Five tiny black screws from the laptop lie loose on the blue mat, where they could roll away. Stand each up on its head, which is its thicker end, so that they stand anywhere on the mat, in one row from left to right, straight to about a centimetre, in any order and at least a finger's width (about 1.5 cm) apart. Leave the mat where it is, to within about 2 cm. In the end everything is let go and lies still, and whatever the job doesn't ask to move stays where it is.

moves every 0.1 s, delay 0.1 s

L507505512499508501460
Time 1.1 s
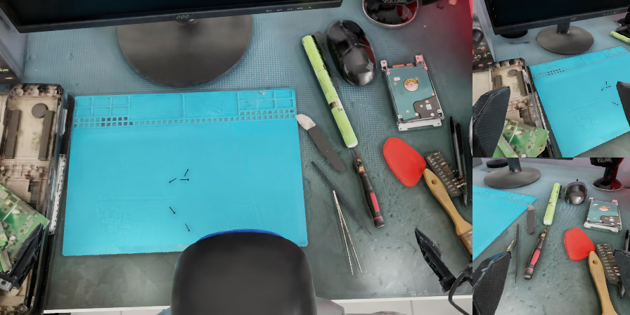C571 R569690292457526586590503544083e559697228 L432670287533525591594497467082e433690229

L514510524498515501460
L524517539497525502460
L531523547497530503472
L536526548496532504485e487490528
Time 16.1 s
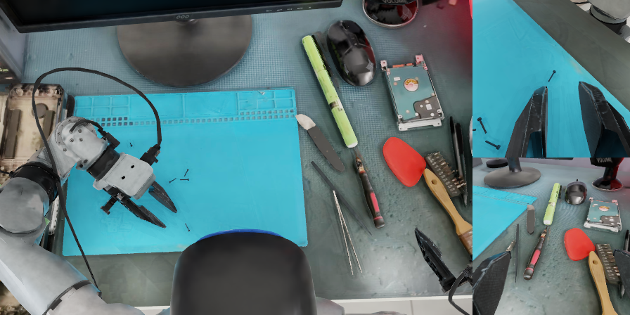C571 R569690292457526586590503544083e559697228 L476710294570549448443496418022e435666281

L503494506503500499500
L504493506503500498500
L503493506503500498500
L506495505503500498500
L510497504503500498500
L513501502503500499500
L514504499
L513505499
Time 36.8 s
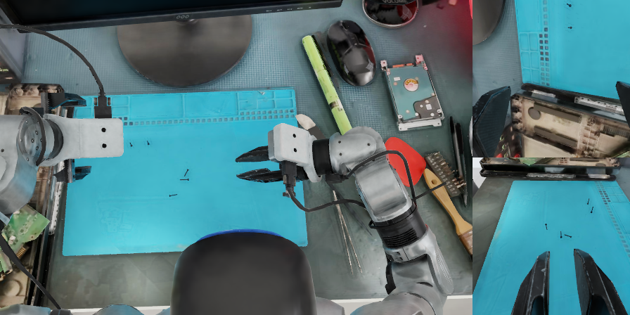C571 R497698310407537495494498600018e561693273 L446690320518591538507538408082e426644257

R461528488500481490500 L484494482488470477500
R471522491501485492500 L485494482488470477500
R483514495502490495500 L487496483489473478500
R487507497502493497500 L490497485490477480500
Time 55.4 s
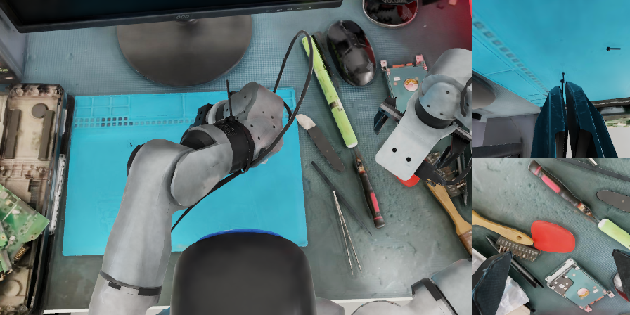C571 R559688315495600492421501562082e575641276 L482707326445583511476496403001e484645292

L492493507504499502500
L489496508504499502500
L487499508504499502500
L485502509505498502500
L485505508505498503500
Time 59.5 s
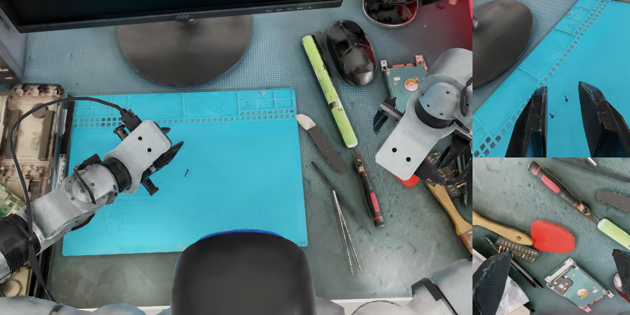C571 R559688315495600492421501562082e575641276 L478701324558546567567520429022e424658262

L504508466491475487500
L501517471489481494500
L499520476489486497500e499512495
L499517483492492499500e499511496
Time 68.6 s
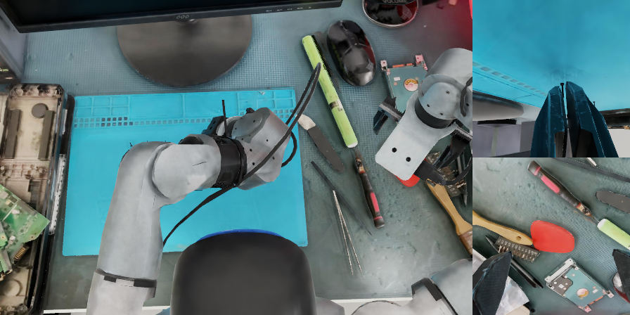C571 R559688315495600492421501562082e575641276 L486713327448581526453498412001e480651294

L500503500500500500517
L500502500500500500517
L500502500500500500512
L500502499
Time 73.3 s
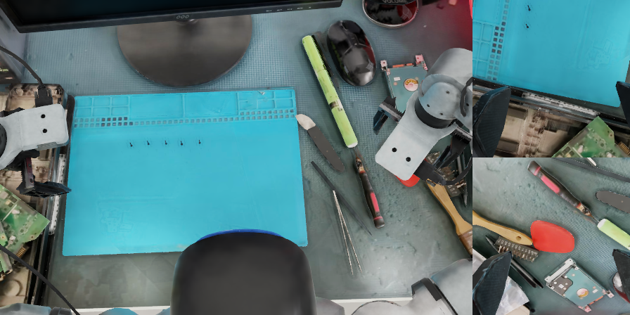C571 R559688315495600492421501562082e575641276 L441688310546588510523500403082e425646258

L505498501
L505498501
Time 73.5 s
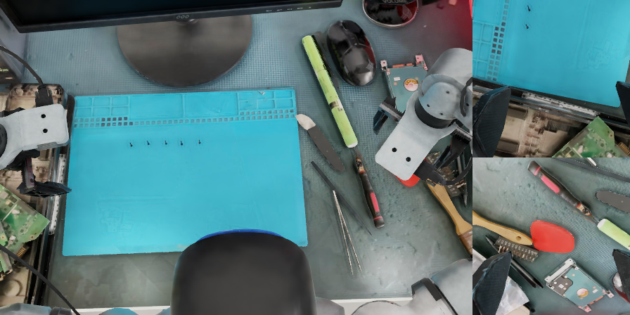C571 R559688315495600492421501562082e575641276 L441688310546588510523500403082e425646259

done
